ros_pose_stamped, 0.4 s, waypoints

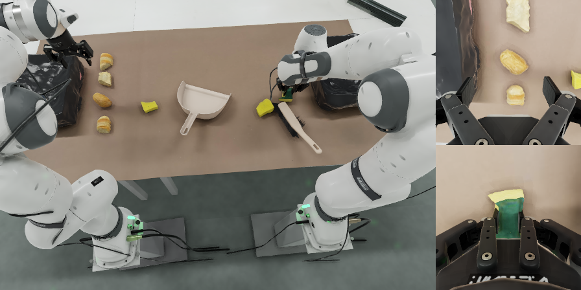R 487 -338 22, -1 1 -100, -15 -99 -1, 28. L 548 495 202, 0 0 -100, 7 -100 0, 86. Camera -167 13 974, 41 -2 -91, -7 -100 0
right_pose: {position: {x: 0.4872, y: -0.3380, z: 0.0225}, orientation: {x: -0.997, y: 0.077, z: 0.003, w: 0.005}}
right_gripper: {position: 0.0283}
left_pose: {position: {x: 0.5477, y: 0.4954, z: 0.2019}, orientation: {x: 0.999, y: 0.035, z: -0.002, w: 0.000}}
left_gripper: {position: 0.0863}

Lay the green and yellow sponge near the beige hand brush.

right_pose: {position: {x: 0.4866, y: -0.3410, z: 0.0235}, orientation: {x: -0.997, y: 0.074, z: 0.002, w: 0.000}}
right_gripper: {position: 0.0000}
left_gripper: {position: 0.0865}
